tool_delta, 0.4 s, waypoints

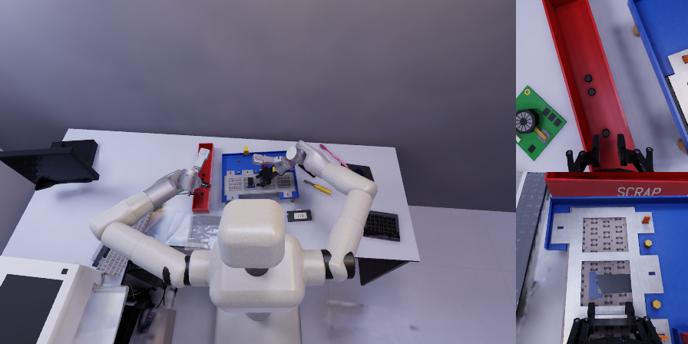R 4 1194 662, -65 76 -4, -6 0 100, 38. L -271 1182 637, 0 90 43, 96 11 -24, 22. Camera 1288, 0 86 51, 100 0 0

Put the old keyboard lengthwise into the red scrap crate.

R503500495500500500462 L526566461509531542506
